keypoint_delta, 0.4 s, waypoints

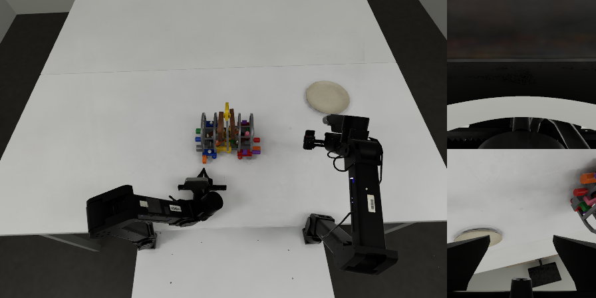R 303 748 451, -18 75 64, -98 -22 -2, 85. L -93 879 396, 2 26 97, -100 0 2, 0. Camera 908, -2 87 49, 100 2 0

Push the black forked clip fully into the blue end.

R500500500504501500496499500 L508428527494516495494517496
